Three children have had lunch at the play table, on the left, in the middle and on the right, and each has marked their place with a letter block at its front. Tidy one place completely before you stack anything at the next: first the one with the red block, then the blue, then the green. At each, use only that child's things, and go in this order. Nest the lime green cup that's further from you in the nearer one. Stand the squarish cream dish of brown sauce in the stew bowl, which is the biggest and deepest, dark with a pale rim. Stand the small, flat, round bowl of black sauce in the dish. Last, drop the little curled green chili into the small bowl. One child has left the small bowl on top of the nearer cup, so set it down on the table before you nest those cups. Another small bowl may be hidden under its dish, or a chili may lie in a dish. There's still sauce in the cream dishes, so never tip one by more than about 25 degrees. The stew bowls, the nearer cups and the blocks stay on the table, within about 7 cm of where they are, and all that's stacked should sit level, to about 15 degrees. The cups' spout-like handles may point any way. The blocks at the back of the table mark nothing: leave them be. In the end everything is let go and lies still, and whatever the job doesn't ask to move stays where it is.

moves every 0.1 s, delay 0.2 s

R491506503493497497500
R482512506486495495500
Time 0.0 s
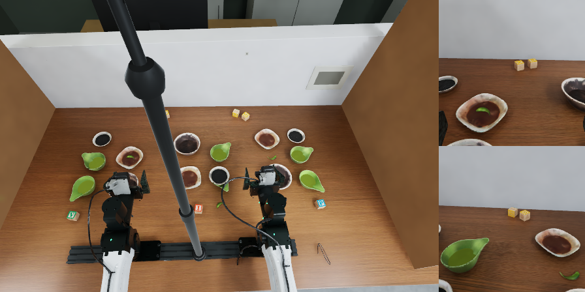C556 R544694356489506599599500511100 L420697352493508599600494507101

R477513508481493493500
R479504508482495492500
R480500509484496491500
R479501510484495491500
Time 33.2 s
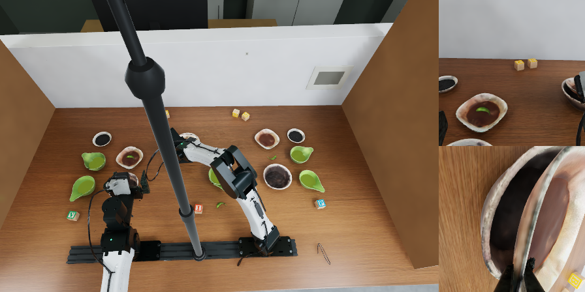C556 R470725398498581558494442581005 L420697352493508599600494507101

R502494507504503500496
R502494507504503500496
R501494506504503500496
R501495505503503500496
R501496504502502500496
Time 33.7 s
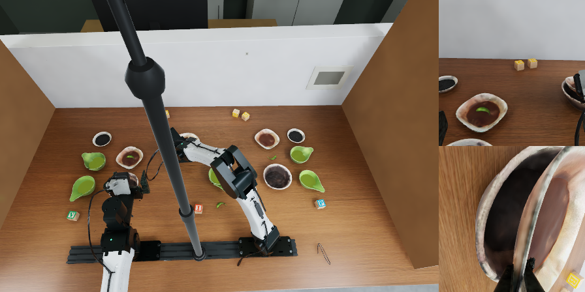C556 R471725399499581559494441581005 L420697352493508599600494507101

R499496503
R498497502
R498498502
hold
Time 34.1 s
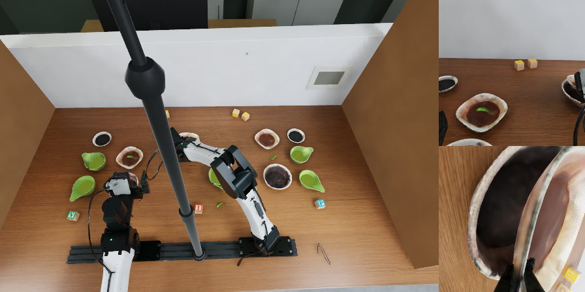C556 R471724400500580561496440580005 L420697352493508599600494507101

hold
hold
R497500501508500500496
R495501502515499501496
R503510496510500497496
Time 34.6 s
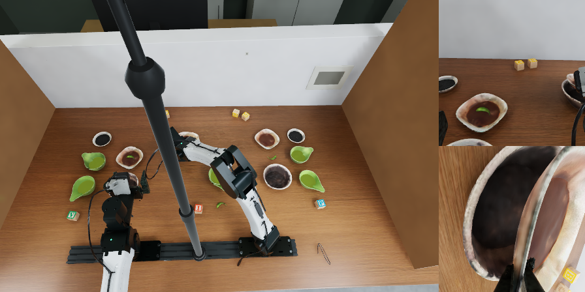C556 R470723401499578562497438578005 L420697352493508599600494507101

R509518486502499492496
R505513489500498494496
R504513491499498495496
R504517490498498495496
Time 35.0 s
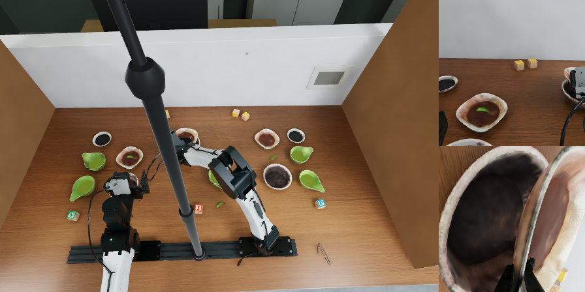C556 R469724403499570571500429570005 L420697352493508599600494507101

R504520489497498495496
R504521489497498494496
R504518489497498495496
R503515489498498495496
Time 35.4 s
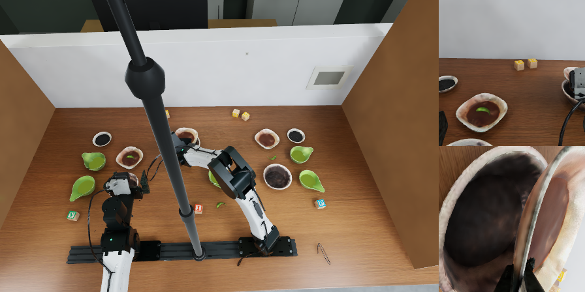C556 R469725403499570572500428570005 L420697352493508599600494507101

R503512489498497496496
R503512489498497496496
R503512488497497495496
R503511489497498496496
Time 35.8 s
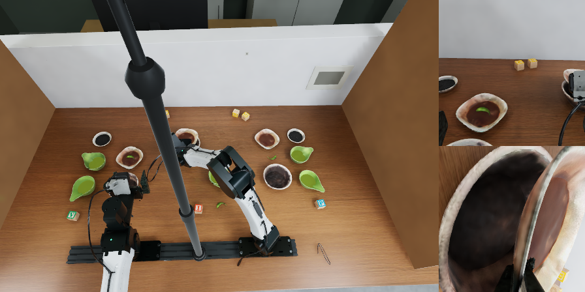C556 R470726403500570572499428570005 L420697352493508599600494507101

R502508491498498497496
R502506494498499497496
R502503497
hold
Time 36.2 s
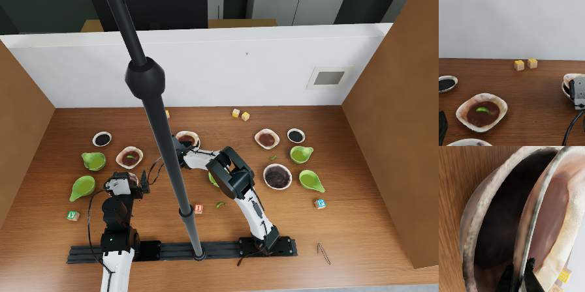C556 R470729401500571571496429571005 L420697352493508599600494507101

hold
hold
R499500500500500500514
R499499500500499501510
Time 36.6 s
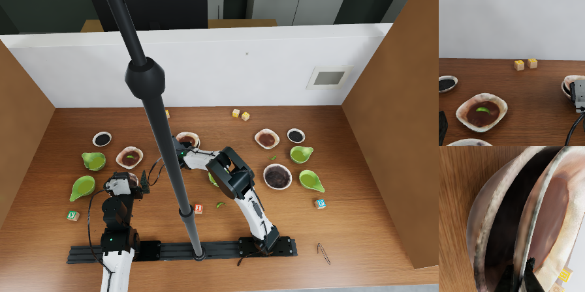C556 R470729401501571570495430571005 L420697352493508599600494507101

R499499500500500501506
hold
hold
hold
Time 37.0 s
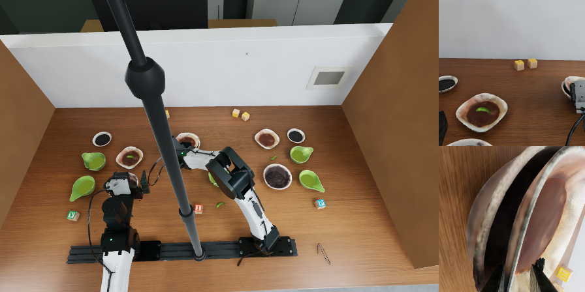C556 R470729401501571570495430571015 L420697352493508599600494507101

hold
R497482493502499503500
R494465486503499505500
R496460483503500505513
R499456485504501505514
R515452487498503509507
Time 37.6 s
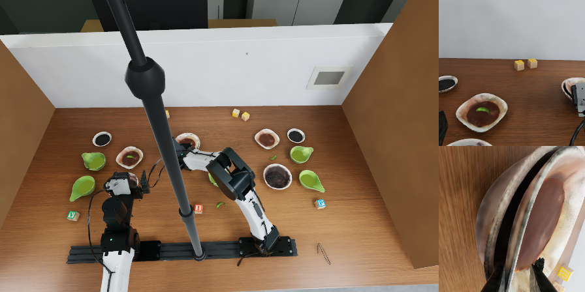C556 R470727398501572570493431572017 L420697352493508599600494507101

R531451487492504510500
R537459487490504514540
R539469491490504517540
R540484487488503515540
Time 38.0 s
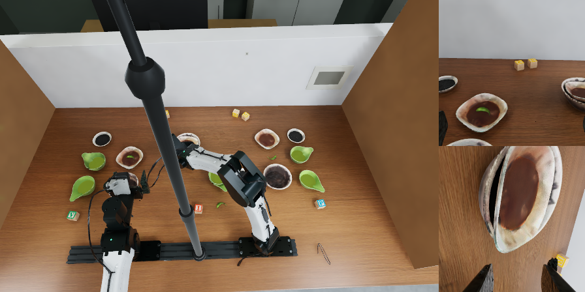C556 R474715392498575566497434575038 L420697352493508599600494507101

R527495488489501511534
R525497487489500511522
R529498485489500512506
R537497483488501512500
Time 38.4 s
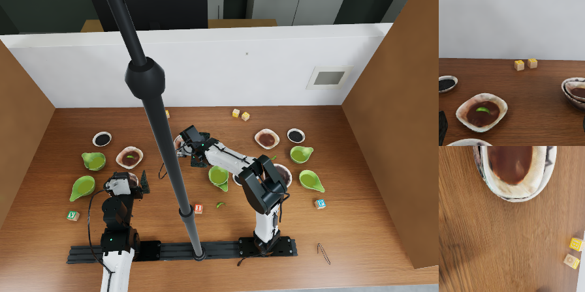C556 R487710389492580559508442581097 L420697352493508599600494507101

R527494487491500511500
R525494487491499511500
R528497484490498511500
R536498482489498512500
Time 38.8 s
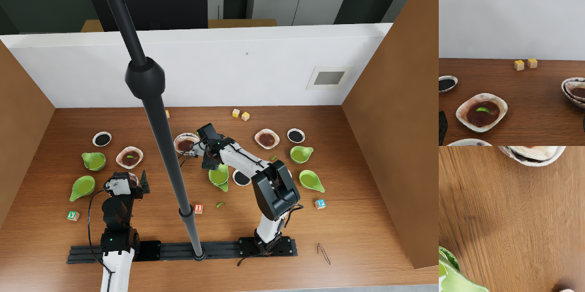C556 R499710386487585551517452586100 L420697352493508599600494507101

R525496486492498511500
R523496485492497511500
R526498483491497511500
R534499481489498512500
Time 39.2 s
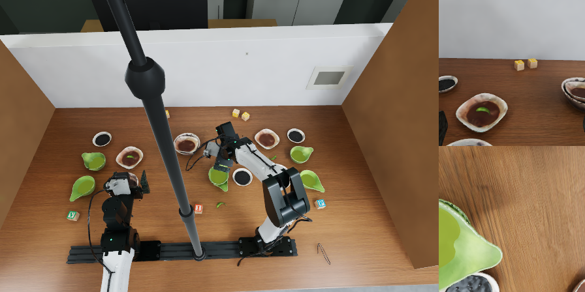C556 R511711382481589542523463590100 L420697352493508599600494507101

R524496486493497511500
R519502487493496512500
R520511485491496513500
R526518483488497514500
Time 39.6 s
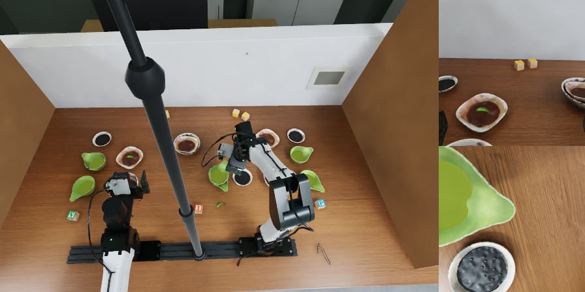C556 R522712377474591533528475593100 L420697352493508599600494507101

R515513487492497512500
R507519490492496511500
R504523490492496511500
R506526490491497511500
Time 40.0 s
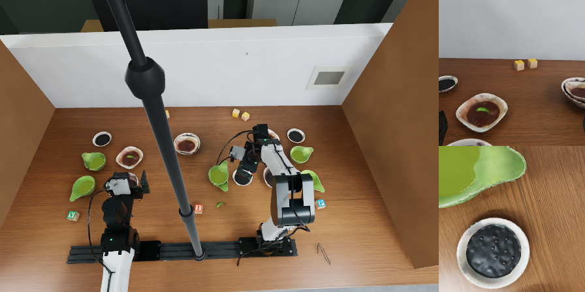C556 R531717374466591525532486594100 L420697352493508599600494507101

R506522491493498510500
R503516494496498509500
R502513496497498508500
R500509497498499507500
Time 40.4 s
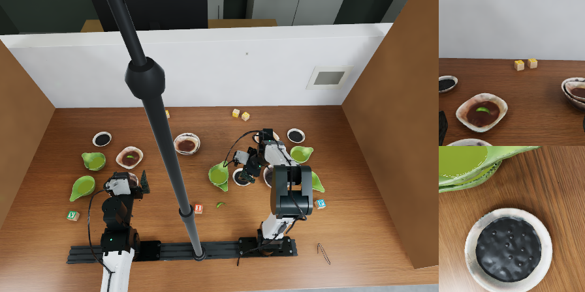C556 R534725371460590516532497595100 L420697352493508599600494507101

R499508498499499505500
R498508498499499505500
R498509498499499504500
R498511497499499504500
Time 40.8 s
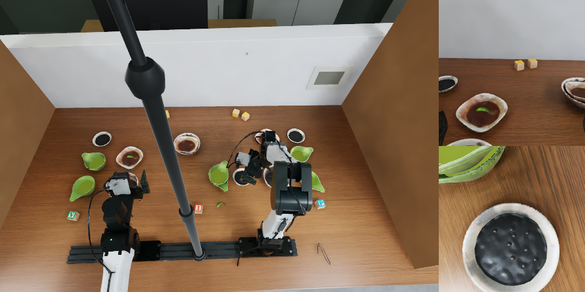C556 R535728371457589514531500595100 L420697352493508599600494507101

R498510497499499504500
R498508497499500504500
R498505497499500504500
R499503497499500504500
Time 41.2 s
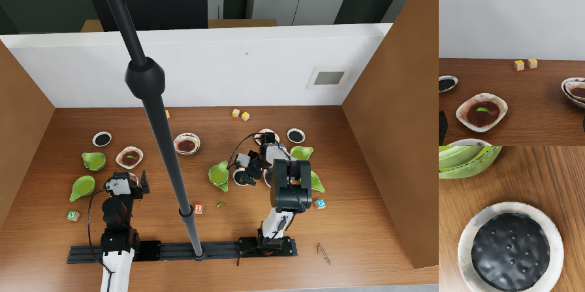C556 R535731371457589514530500595100 L420697352493508599600494507101

R498502498499500504500
R498502498499500504500
R498502498499500504500
R499502498499500503500
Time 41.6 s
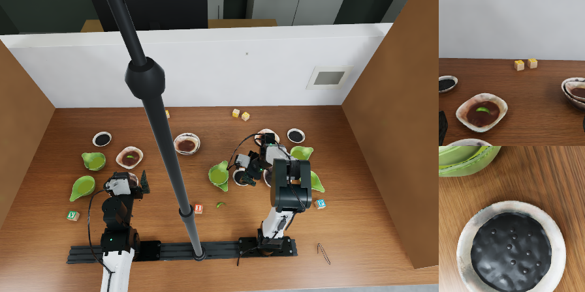C556 R535731371457589514531500595100 L420697352493508599600494507101

hold
hold
hold
hold
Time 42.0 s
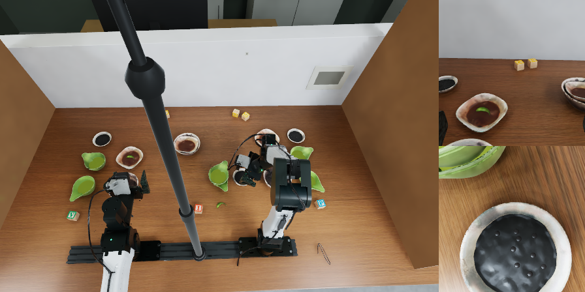C556 R535732370454588513531502595100 L420697352493508599600494507101

hold
R500508500
R499515500500500500500
R499518498
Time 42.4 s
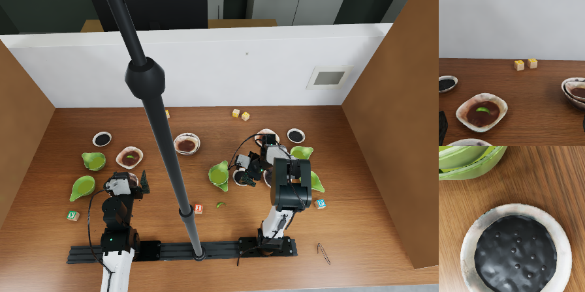C556 R535732371454588513531502595100 L420697352493508599600494507101

R499512497
R499508498
R499507500
R499509500
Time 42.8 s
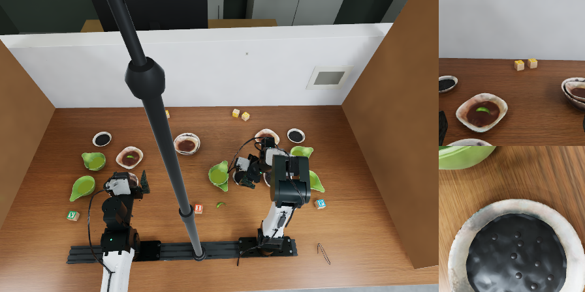C556 R535737370454588513531502595100 L420697352493508599600494507101

R499509499
R499509499
R499508499
R499507499
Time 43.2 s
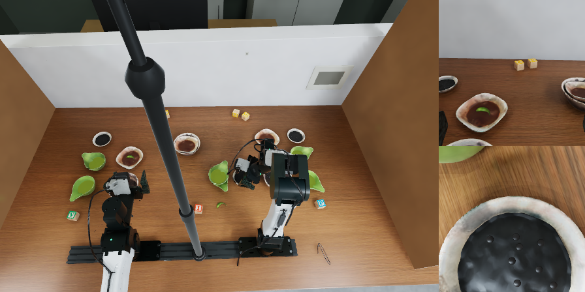C556 R535740371454588513531502595100 L420697352493508599600494507101

R499504499
hold
hold
hold
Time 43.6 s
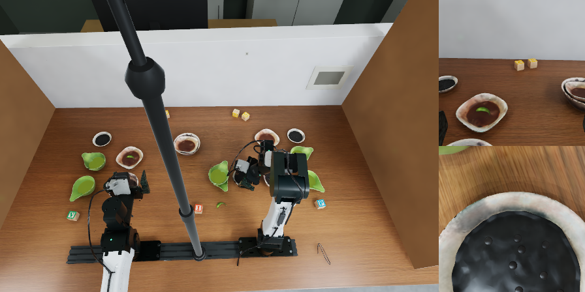C556 R535742370454588513531502595100 L420697352493508599600494507101

R499500500500500501476
R499500500500500501476
R499500500500500501488
R499500499500500500488
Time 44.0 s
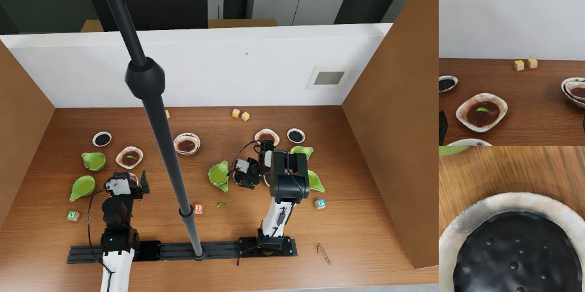C556 R535742370453587513530502595089 L420697352493508599600494507101

R500500500500500500488
R501481510506500500490
R501462521512500499490
R500449516509500500490
R499439511506500500490
R489433516506504500490
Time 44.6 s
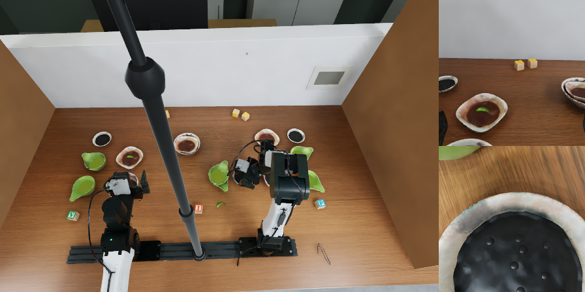C556 R534739370453587514530501595089 L420697352493508599600494507101

R478431522506509500490
R468430528506514500490
R464433528504518500490
R465449528502519500490
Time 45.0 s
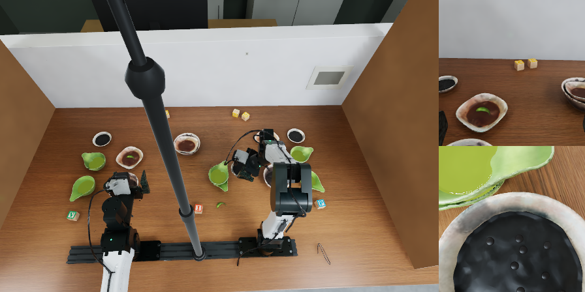C556 R530722373453587516533500594089 L420697352493508599600494507101

R467462528502519500490
R469471527501518499490
R468481529501517499490
R467488532501517499490
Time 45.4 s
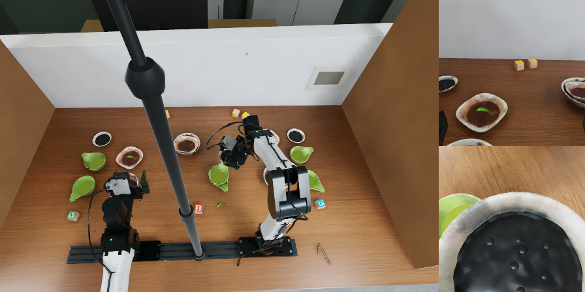C556 R517709380455586523544500590089 L420697352493508599600494507101

R467491531501517499490
R479490524502513499490
R479488525503513500490
R474486529504513500490
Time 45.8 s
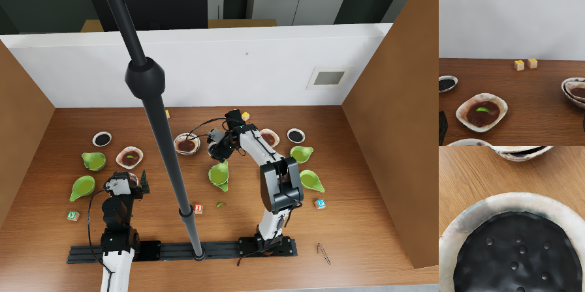C556 R505709386458587525554502584089 L420697352493508599600494507101

R465487533504514500490
R463488532503514500490
R464488533503515500490
R465487533504515500490
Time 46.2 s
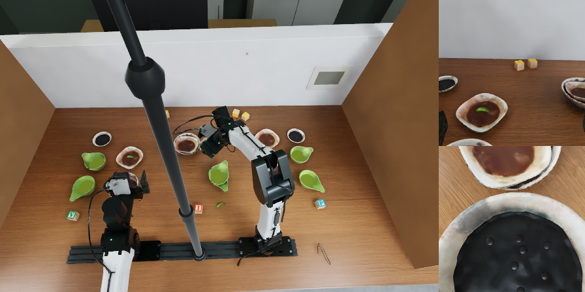C556 R495710392461587528562503579089 L420697352493508599600494507101

R465492532504516500490
R466497530503516500490
R468500529502516499490
R472508527503516499490
